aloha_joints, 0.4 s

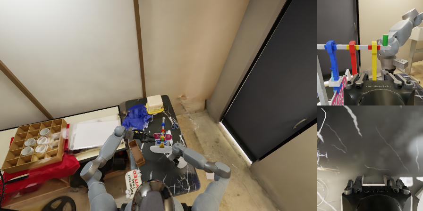R joints -13 53 -53 83 -21 -6 -71, 431 -163 12, -6 8 -100, 78 62 0, 51. L joints 18 -54 21 -64 -41 2 75, 537 9 297, -8 -96 -27, -100 8 1, 31. Camera -47 -12 1398, 66 -1 -75, -1 -100 1
[0.314, -0.934, 0.365, -1.113, -0.713, 0.035, 1.303, 0.30, -0.227, 0.932, -0.926, 1.442, -0.363, -0.111, -1.243, 0.50]

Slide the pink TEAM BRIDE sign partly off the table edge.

[0.314, -0.934, 0.365, -1.113, -0.713, 0.035, 1.303, 0.31, -0.183, 0.895, -0.939, 1.350, -0.380, 0.142, -1.220, 0.50]
